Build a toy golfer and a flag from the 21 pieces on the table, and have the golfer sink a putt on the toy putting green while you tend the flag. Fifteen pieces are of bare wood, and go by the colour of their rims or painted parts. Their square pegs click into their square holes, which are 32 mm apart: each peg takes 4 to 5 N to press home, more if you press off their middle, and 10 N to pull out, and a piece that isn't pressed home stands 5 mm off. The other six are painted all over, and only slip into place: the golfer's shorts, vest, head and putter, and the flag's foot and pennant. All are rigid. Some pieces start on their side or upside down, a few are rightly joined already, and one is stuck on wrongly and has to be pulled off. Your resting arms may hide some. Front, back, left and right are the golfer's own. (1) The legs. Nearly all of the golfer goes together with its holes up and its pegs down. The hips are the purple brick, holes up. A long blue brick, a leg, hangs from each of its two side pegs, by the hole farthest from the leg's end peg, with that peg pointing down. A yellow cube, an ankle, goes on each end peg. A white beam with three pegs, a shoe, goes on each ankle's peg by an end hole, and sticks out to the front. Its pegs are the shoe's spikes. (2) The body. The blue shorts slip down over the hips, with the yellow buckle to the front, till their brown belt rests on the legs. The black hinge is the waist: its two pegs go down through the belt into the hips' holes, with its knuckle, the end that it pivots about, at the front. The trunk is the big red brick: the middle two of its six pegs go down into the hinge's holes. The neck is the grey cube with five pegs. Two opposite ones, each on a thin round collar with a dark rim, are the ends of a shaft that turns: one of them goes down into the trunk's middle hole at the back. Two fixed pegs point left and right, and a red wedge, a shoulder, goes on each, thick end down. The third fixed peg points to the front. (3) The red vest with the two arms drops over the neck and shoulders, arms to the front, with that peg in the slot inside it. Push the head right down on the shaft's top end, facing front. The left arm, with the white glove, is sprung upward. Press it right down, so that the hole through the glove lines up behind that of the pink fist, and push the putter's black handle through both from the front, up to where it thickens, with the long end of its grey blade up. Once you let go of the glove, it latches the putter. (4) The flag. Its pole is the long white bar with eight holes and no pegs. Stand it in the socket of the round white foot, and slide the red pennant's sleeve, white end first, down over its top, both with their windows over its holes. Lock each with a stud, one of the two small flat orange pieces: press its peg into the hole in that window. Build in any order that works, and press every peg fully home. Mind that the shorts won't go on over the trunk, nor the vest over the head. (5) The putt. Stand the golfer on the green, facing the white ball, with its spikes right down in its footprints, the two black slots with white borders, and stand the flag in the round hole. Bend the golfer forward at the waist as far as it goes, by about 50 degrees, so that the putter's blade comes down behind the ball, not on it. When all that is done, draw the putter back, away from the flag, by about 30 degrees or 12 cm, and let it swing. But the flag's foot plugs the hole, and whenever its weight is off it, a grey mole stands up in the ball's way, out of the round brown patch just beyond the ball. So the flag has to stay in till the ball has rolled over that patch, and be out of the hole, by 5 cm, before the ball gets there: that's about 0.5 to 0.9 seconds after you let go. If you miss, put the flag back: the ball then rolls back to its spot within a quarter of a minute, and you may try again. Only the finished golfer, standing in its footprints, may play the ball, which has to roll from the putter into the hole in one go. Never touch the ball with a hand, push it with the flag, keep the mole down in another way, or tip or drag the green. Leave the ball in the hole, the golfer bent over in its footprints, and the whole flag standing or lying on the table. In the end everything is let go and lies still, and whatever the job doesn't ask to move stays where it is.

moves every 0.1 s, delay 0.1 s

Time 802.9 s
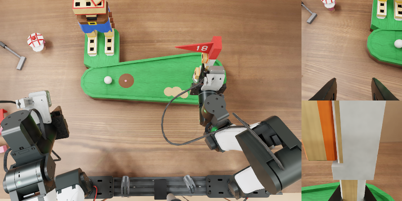C573 R543691341502510599600501498016 L430673298486567573598501518038

R500504499
R501504499
R501504499
R501504499
R501504499
R501504499
R501503499
R501503499
R501503499
R501503499
R501503499499500500524
R501503499499500500524
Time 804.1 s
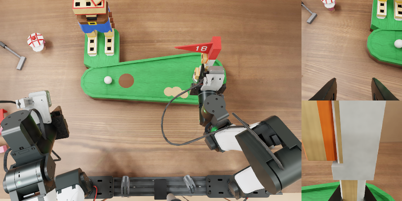C573 R543692340502511599600501498027 L430673298486567573598501518038

R500501500499500500513
hold
hold
R499498501
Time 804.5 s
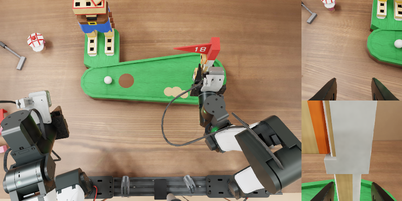C573 R544692340502512599600500498039 L430673298486567573598501518038

R499495496 L493511498496501500511
R499492491502500502500 L486522496492502500511
R499487486503500503500 L482532494488504500505
R500483485504501503500 L485540493485507500500
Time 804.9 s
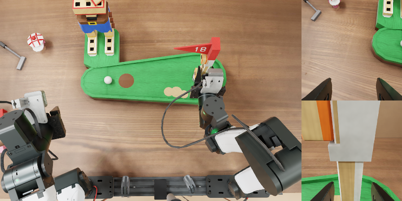C573 R543693337502513599600499499039 L425675297483570569598502522049

R500484482504501504500 L483541489486509499511
R501490479502501503500 L479538485489509498511
R502494482501501503500 L484530486492510498506
R502493490502502503500 L487527485496512497512
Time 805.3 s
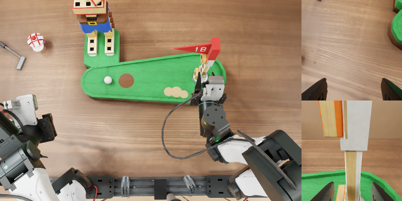C573 R543691331501512599600499499039 L415685293485579559598503521059

R501493497502502503500 L485526483499511496512
R501494499502501503500 L489523486500510497505
R501494500502500503500 L488520489504511498500
R500495500 L482518489507509499500
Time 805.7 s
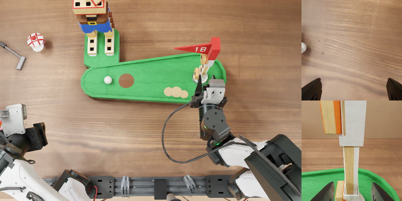C573 R543691330502512599600499498039 L407692288490581558598499518071

R500494500502500503500 L481515490508508500500
R500494500 L482512493508508501500
R500494500 L480508494509507502500
R500494500 L476506494509505503500
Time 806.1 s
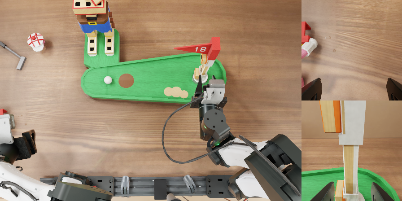C573 R543691330502512599600499498039 L399695284491578562598498518071

R500495500 L472503495510504505500
R499494501 L469503491511503506500
R499495501 L468506487511502506500
R499496501 L469509484511502506500
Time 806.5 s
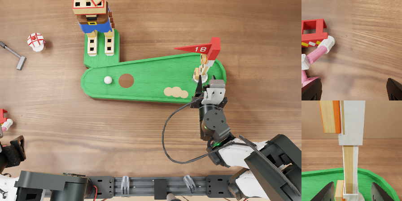C573 R544691330502512599600500498039 L387700279488572568598498519071

R499496501 L478505490510503506500
R499497501501500502500 L479506487510502507500
R499497501 L478508483511500508500
R499497501 L475512479511498507500
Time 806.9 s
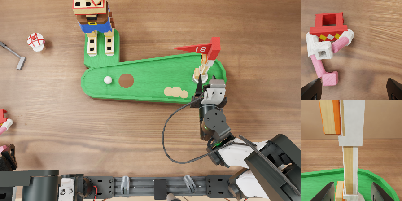C573 R544691330502511599600500498039 L378705272483566573598500522071

R499497501 L484507486509500506500
R499498501 L487507490509500506500
R499498501500500501500 L488508491509500507500
R499498501 L490511491509499505500
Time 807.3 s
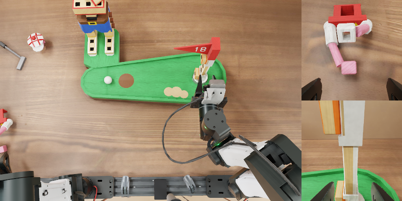C573 R544691330502511599600500498039 L373709267479561576597502525071

R499497501 L493509493508499504500
R499496501 L497508499507500502500
R499496501 L500507504506500501500
R499496501 L502507506505500499500
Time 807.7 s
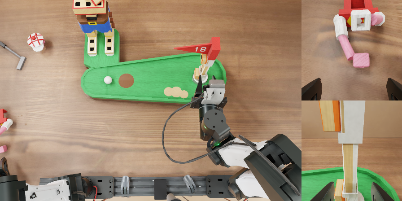C573 R544691330503512599600499497039 L370713265475557578596504527071

R499496501 L506507507505500498500
R499496501 L509510508505500495500
R499496501 L510511509505500494500
R499496501 L511511509505499494500
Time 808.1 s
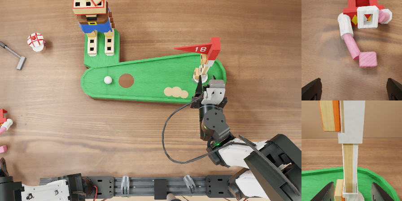C573 R544691330503512599600499497039 L368715264474556578596506527071

R499496501 L511508509505500495500
R499496501 L512505508505500495500
R499496501 L511504507505500495500
R499496501 L511503507505500496500
